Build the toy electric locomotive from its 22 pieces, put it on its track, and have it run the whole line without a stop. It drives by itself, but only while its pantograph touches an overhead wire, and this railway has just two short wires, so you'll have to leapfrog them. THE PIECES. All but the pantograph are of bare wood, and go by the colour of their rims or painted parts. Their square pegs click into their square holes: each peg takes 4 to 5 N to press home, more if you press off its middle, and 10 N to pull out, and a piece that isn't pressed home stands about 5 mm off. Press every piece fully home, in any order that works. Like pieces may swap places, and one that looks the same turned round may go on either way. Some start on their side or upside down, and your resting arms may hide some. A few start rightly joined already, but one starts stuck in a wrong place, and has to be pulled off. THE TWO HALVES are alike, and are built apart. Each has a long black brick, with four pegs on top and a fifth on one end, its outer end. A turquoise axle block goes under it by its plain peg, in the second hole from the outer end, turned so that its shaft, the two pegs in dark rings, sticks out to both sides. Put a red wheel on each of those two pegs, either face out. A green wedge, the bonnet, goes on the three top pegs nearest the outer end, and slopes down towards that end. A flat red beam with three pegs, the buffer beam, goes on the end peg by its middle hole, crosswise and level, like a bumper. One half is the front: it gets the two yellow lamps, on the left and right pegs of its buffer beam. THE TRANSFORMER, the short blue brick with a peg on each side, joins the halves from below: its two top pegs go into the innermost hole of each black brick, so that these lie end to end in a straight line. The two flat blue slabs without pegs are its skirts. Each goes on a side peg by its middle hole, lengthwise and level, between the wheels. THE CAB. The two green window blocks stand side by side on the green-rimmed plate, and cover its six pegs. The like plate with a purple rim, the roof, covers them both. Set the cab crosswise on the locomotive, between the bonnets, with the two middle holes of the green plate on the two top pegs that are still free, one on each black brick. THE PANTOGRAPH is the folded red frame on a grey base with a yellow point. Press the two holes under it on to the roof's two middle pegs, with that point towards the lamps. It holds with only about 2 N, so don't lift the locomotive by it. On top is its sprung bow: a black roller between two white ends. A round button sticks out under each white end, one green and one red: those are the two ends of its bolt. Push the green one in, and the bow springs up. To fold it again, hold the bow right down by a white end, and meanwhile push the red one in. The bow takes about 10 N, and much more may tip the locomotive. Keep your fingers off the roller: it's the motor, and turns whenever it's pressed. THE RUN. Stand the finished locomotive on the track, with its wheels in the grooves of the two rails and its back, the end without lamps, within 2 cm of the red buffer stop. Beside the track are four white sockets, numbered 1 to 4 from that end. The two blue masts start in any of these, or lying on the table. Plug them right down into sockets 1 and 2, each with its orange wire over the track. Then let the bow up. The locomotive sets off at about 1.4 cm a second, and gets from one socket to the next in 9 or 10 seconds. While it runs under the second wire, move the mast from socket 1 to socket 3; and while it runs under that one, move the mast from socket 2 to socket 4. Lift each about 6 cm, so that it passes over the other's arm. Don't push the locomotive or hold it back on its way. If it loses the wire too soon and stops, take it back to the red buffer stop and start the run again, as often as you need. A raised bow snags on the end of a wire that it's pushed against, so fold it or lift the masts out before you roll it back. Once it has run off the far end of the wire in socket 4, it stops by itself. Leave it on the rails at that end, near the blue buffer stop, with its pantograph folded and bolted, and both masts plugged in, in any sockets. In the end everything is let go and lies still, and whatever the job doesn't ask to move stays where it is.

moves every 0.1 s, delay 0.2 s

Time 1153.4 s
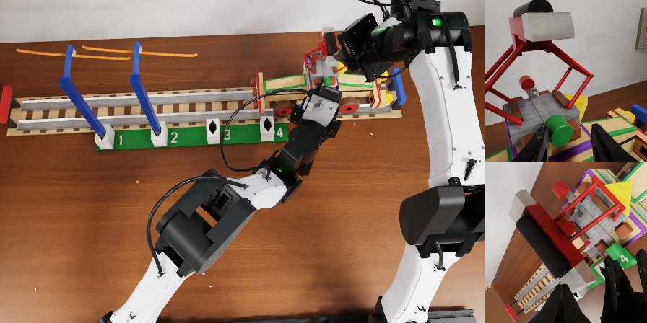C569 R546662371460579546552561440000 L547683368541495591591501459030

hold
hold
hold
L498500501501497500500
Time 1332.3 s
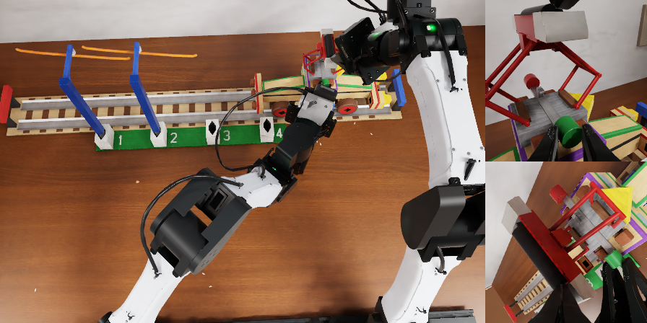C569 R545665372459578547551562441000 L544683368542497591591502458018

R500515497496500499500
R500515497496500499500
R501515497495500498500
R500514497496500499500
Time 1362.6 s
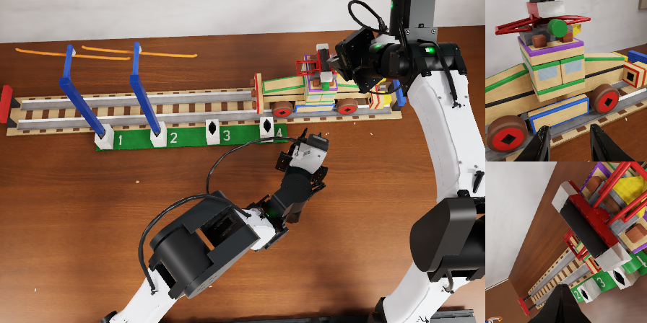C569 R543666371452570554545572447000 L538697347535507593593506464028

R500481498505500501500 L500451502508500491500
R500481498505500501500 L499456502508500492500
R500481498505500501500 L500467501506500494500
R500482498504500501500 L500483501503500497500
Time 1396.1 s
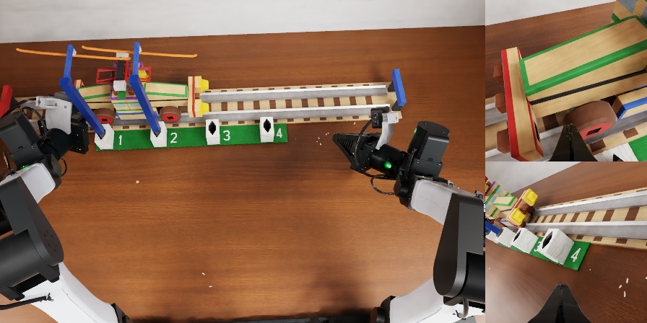C569 R550699346425531558562562547000 L410705363524548584596499473000

L488502507501497500500
L485503505500496500500
L481504505500495500500
L475503504500493500500
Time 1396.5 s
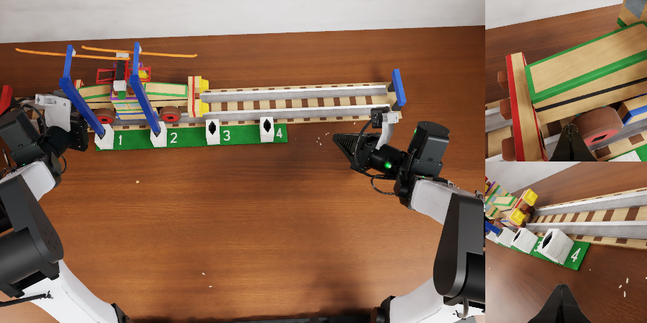C569 R550699346425531558562562547000 L409705365523548585596500474000

L469503503500491500500
L466503503500491500500
L462506502500490500500
L460509500500489501500
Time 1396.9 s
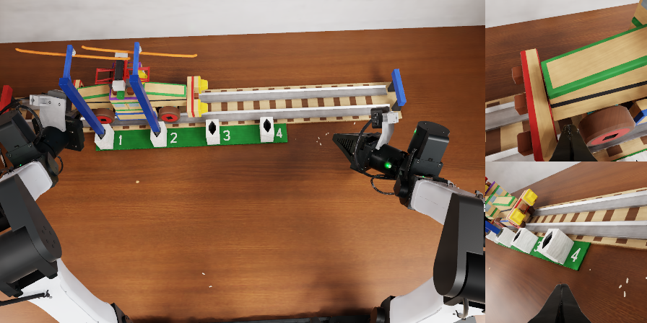C569 R550699346425531558562562547000 L405705365520547586597499478000

L460509500499488501500
L461508500499488500500
L462505501499489500500
L462504501500489500500
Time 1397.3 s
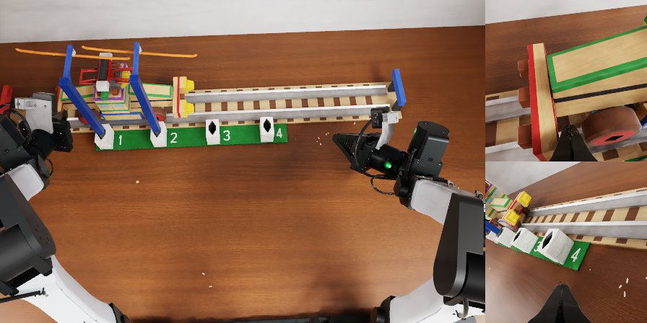C569 R550699346425531558562562547000 L396706364512547587599500486000

L462504501500489500500
L462504501499490500500
L462504501499492500500
L461504500499494501500
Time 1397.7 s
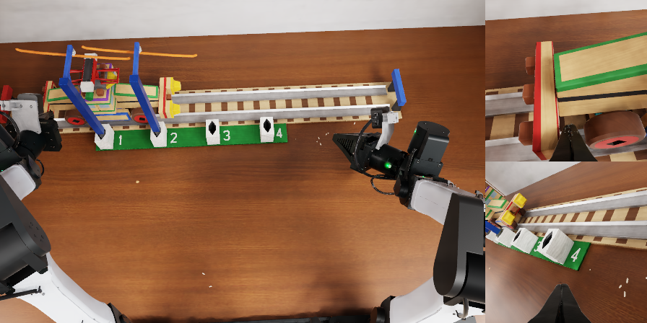C569 R550699346425531558562562547000 L388706364505547588600499495000

L463505500499496501500
L468505499
L477505500
L482505500
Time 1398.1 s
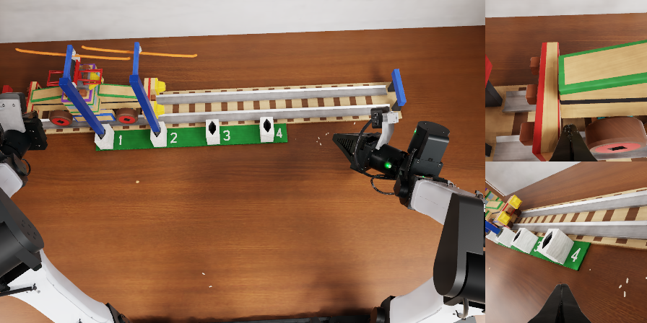C569 R550699346425531558562562547000 L379706364500548588600499501000

L484505501
L484505501
L484505500
L483505500
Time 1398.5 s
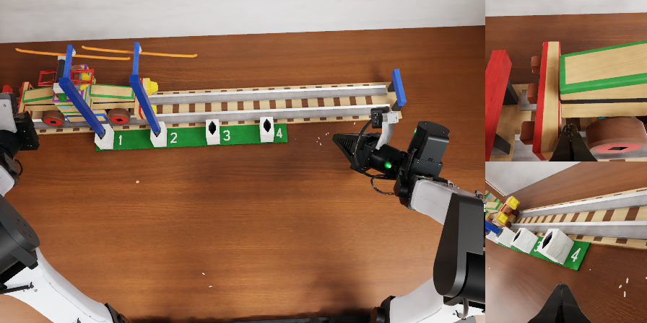C569 R550699346425531558562562547000 L375706364500548588600499501000

L486505500
L486505500
L487506500
L487506500
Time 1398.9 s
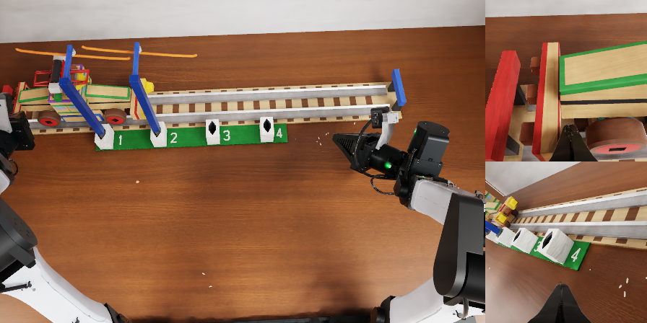C569 R550699346425531558562562547000 L373706364500548588600499501000

L486505500
L486505499
L487505499
L488505499
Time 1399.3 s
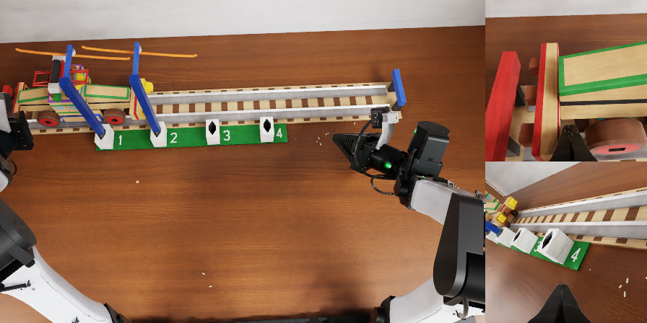C569 R550699346425531558562562547000 L372706364501548588600498500000

L488505500
L489505500
L489506500
L490506499
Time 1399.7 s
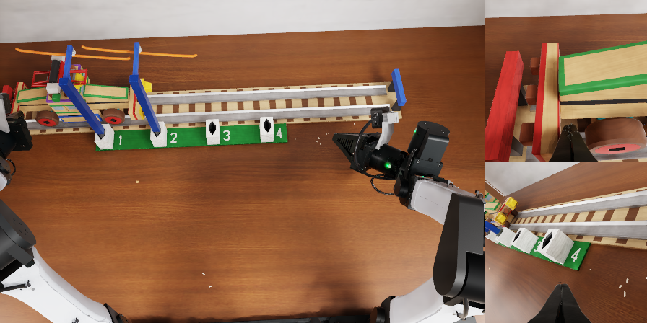C569 R550699346425531558562562547000 L372706364500548588600499500000

L490506500
L490506500
L490506500
L490506500
L490506500
L492505499
L494504498
L497503499
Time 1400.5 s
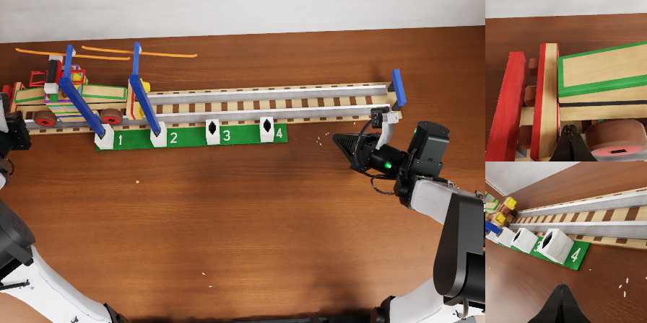C569 R550699346425531558562562547000 L370706364500548588600499500000

L498502499
L498502499
L498502500
L498502500
L498502499
L498502500
L498502499
L498502499
L498502499
L498502500
L500501498
L503500496
L504498491
L506495486
L506491479
L505480476
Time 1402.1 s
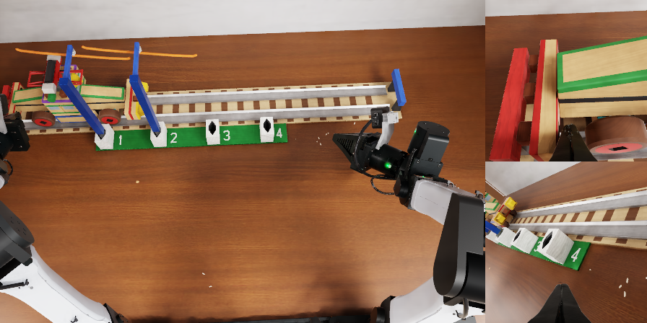C569 R550699346425531558562562547000 L370708363500548587600499500000

L506469477504501502500
L510467477505503502500
L517471484506505500500
L522474491507507500500
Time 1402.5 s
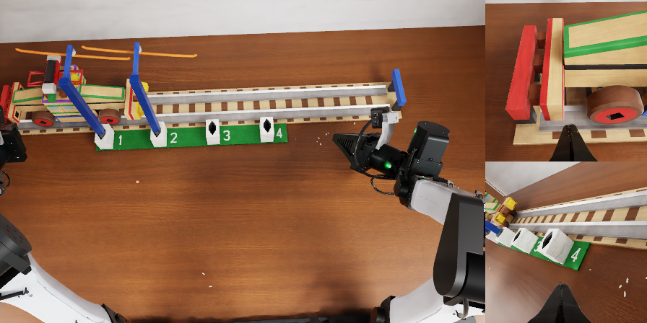C569 R550699346425531558562562547000 L369706356498550587600499503000

L530472494510510499500
L535468494512512498500
L543462492514515497500
L549459489516517497500
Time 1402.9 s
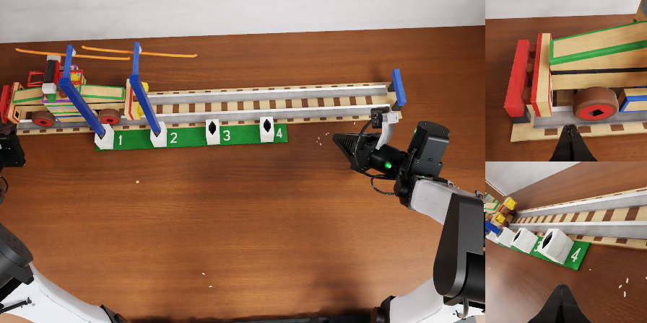C569 R550699346425531558562562547000 L373701353502544590600499498000

L551460487515518496500
L552464485513519495500
L547470485511517495500
L543474486510515496500
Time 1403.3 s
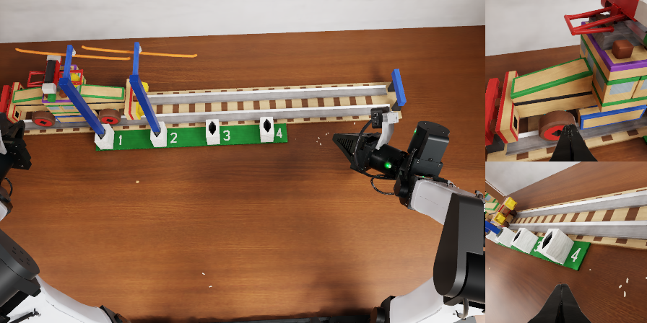C569 R550699346425531558562562547000 L383691350515530594599501484000

L536481493507512496500
L532486500504510496500
L526490506502507497500
L524493509502506498500
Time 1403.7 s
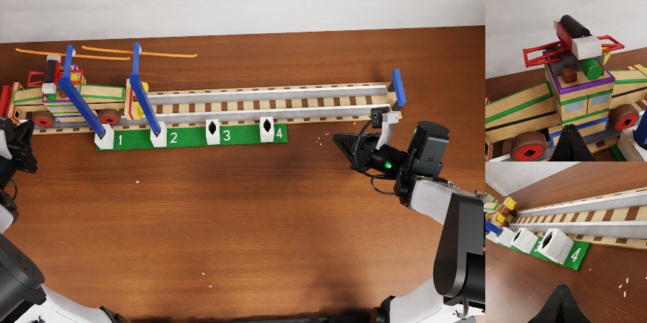C569 R550699346425531558562562547000 L391686348526521594596502473000

L519494510502504498500
L515496510501503498500
L512499508500502497500
L510500509
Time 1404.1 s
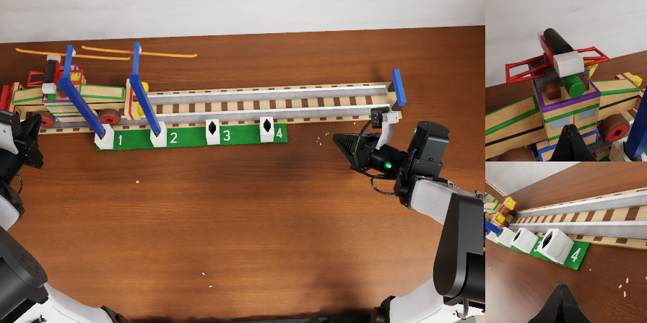C569 R550699346425531558562562547000 L395684350530518594595502469000

L508500510
L509499512
L508499510
L507498507
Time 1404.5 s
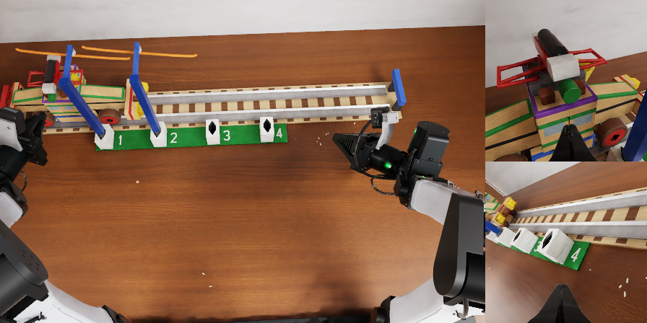C569 R550699346425531558562562547000 L397685352531518593595501468000

L506497505
L506497504
L506497504
L507497504
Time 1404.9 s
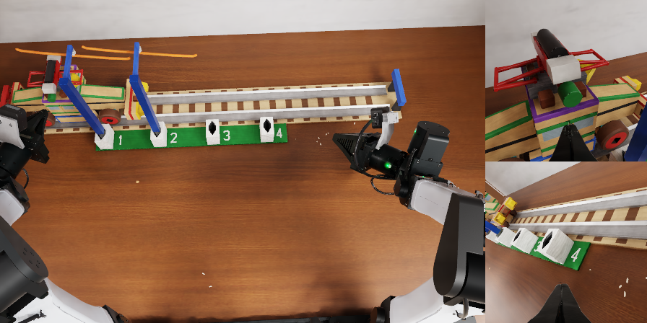C569 R550699346425531558562562547000 L397685353531518593595501468000

L507497504
L507497504
L507497504
L507497504
L505498503
L502498502
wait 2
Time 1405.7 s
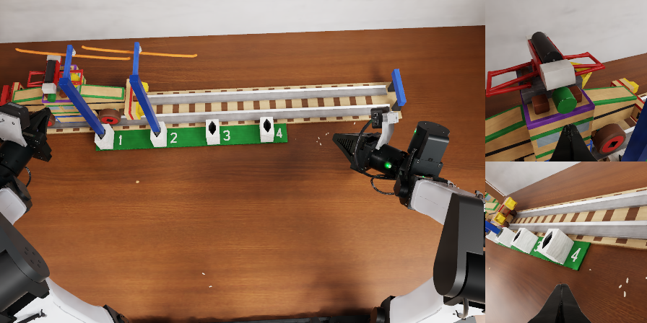C569 R550699346425531558562562547000 L398685354532518593595500468000

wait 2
L503498500500502500500
L506497499501503500500
L505498498501503500500
L505499498501503499500
L505499498
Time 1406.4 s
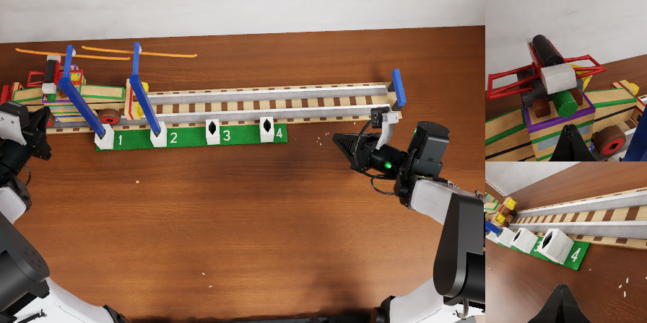C569 R550699346425531558562562547000 L398684355532518593595500467000

L504500498
L504501498
L504501498
L504501498
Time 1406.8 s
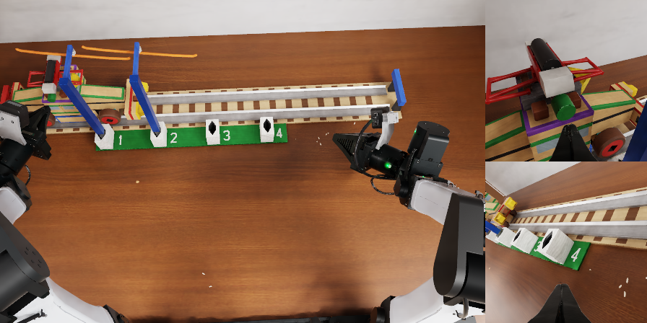C569 R550699346425531558562562547000 L399683355533517593594500467000

L504501498
L503501498
L503502498
L502502498
L501502499
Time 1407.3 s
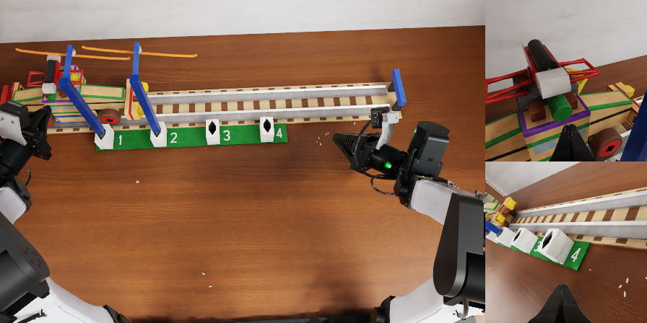C569 R550699346425531558562562547000 L399683355534516593594500465000

L501502499
L501502499
L501502499
L501502499
L501502499
L501502499
L501502499
L501502499
L501502499
L501502499
L501502499
L501502499
L501502504499497501500
L500502509499495503500
L499501512499492504500
L495500513500490505500
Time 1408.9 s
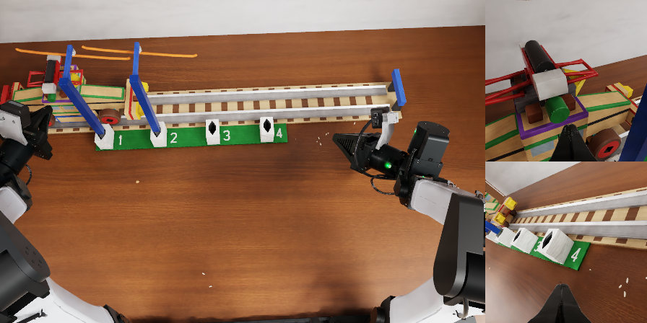C569 R550699346425531558562562547000 L400683355534517592594500465000

L492499510500490504500
L492500507500491503500
L492501504500493502500
L493501502500495501500
